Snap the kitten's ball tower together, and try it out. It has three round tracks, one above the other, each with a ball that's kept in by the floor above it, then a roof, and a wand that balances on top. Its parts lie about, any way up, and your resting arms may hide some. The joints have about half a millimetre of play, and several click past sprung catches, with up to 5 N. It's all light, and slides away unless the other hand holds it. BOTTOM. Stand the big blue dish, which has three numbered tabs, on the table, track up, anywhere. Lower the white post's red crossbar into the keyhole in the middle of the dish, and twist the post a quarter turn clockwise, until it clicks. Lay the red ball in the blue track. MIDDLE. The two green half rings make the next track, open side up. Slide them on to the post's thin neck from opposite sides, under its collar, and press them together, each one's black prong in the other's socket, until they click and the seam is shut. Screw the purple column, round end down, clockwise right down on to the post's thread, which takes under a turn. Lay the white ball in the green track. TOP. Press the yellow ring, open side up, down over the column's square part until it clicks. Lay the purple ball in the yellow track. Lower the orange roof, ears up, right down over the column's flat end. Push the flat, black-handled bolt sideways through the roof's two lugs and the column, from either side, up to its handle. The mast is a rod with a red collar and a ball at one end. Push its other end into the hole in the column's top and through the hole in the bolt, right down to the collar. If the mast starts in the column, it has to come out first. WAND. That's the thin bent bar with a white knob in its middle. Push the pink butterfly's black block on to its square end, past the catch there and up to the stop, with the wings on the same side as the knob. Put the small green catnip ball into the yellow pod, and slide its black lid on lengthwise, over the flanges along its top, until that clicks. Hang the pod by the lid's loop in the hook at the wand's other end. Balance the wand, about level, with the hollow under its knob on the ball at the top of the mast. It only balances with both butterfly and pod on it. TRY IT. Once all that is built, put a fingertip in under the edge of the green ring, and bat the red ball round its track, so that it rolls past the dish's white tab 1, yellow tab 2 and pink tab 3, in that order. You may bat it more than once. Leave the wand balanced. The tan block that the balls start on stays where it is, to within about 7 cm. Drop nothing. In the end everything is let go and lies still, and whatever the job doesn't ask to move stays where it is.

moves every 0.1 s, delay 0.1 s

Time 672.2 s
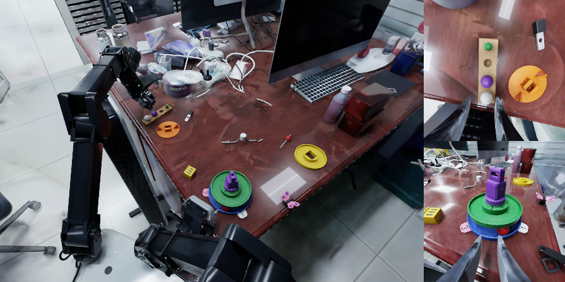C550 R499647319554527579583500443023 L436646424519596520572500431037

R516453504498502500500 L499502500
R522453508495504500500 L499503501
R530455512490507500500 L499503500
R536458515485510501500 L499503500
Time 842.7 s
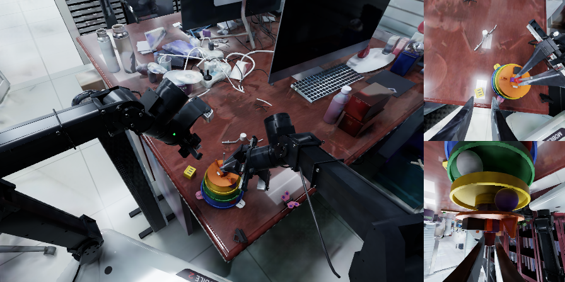C550 R506631341426563523470499405015 L487615351545581539561504421027

R501504500
R501504500
R501504500
R501503500
R500500500500500500490
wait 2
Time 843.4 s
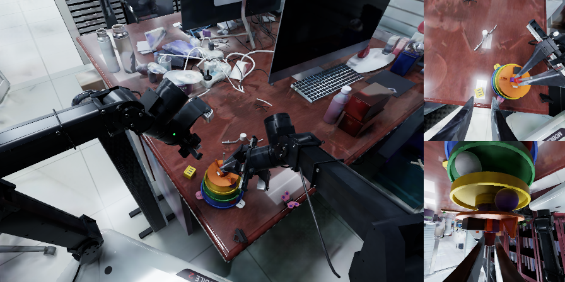C550 R506631341426563523470499405015 L487615351545581539561504421027

hold
hold
hold
hold
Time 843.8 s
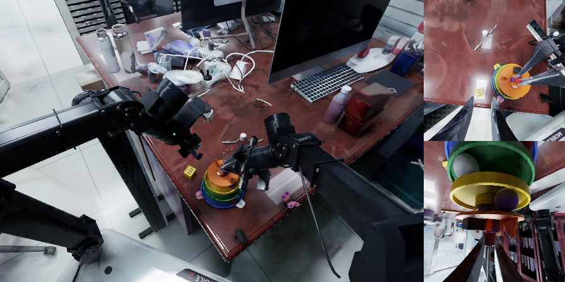C550 R506631341426563523470499405015 L487615351545581539561504421027

hold
hold
hold
hold
